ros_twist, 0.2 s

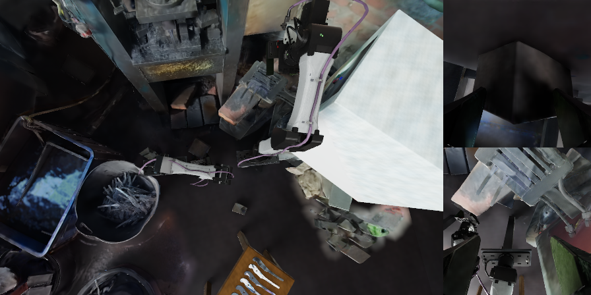R 273 -278 740, 44 1 -90, 0 -100 -2, 87. L 84 73 58, 54 -11 -84, -10 98 -20, 82. Camera -92 -2 1323, 18 -6 -98, -10 -99 4

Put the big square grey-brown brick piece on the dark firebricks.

right_twist: {linear: {x: 0.000, y: 0.000, z: 0.000}, angular: {x: 0.00, y: 0.00, z: 0.00}}
right_gripper: {position: 0.087}
left_twist: {linear: {x: -0.001, y: -0.002, z: 0.002}, angular: {x: -0.01, y: 0.00, z: -0.02}}
left_gripper: {position: 0.080}
